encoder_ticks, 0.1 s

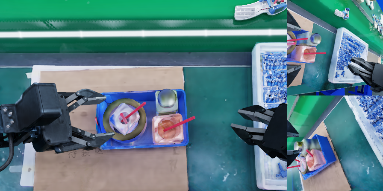R joints -162 -87 179 -154 101 -40 5, 265 -150 206, 31 56 -77, -87 49 0, 24. L joints 16 67 6 -155 52 49 -28, 267 104 240, 20 -77 -60, -97 -25 -1, 59. Camera 157 4 844, 24 5 -97, 1 -100 -4
203,1056,4089,297,3198,1595,2106,24,2232,2813,2115,285,2638,2608,1732,59

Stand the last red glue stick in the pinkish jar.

203,1056,4089,297,3198,1595,2106,24,2366,2809,2258,290,2611,2584,1667,60
